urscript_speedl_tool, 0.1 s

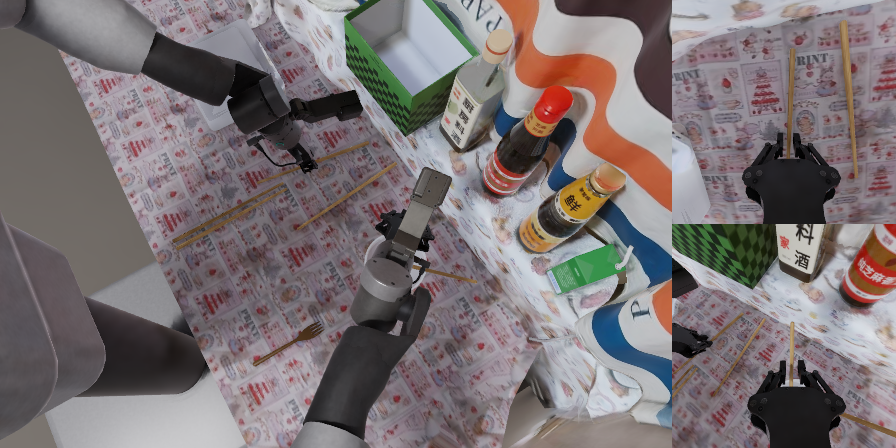R 128 804 268, 29 72 63, 91 0 -41, 19. L -45 923 429, 25 96 11, 37 1 -93, 15. Camera 940, 1 95 31, 100 -1 0

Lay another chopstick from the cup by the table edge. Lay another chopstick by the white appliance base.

speedl(in_tool([-0.005, -0.004, 0.003, 0.04, -0.01, -0.04]), a=5) # right
rq_move(224) # right
speedl(in_tool([-0.004, 0.000, 0.016, 0.03, -0.04, 0.01]), a=5) # left
rq_move(221) # left
